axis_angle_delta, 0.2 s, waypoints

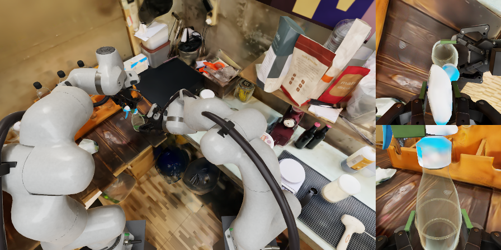R 547 213 165, 29 93 -25, 96 -30 0, 64. L 537 234 287, 0 -2 -100, -33 -94 2, 35. Camera -127 -23 1100, 57 -3 -82, -4 -100 1

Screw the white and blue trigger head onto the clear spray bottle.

right position: 0.0 0.0 0.0; gripper: 2.4
left position: 0.5 0.2 -0.3; rotation: -0.03 0.04 -1.00 10.0; gripper: 0.0
